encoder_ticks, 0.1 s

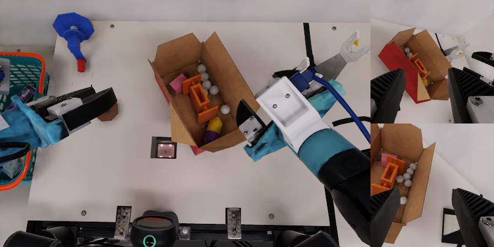R joints 27 56 -56 -10 43 -15, 291 -164 267, 74 26 -61, 57 -73 37, 63. L joints -12 55 -61 -45 51 5, 257 108 330, 61 -67 -43, -32 -70 64, 50. Camera 110 -32 700, 27 1 -96, 1 -100 -1
2353,2684,1414,1940,2539,1873,63,1913,2672,1357,1541,2631,2105,50

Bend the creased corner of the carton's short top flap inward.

2448,2713,1384,1916,2607,1894,56,1913,2672,1357,1541,2631,2105,50
